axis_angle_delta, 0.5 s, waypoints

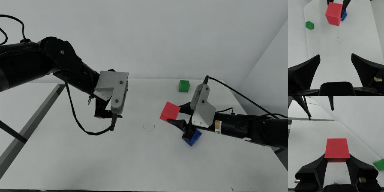R 288 -81 148, 50 75 -44, 86 -45 22, 48. L 296 102 204, 29 -44 -85, -92 12 -37, 93. Camera 13 25 506, 72 0 -70, 1 -100 1

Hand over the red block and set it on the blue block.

right position: -1.6 -7.5 -2.9; rotation: 0.09 0.44 -0.89 24.0; gripper: 0.6
left position: 0.2 0.3 0.1; rotation: 0.70 -0.63 -0.33 1.1; gripper: 9.4
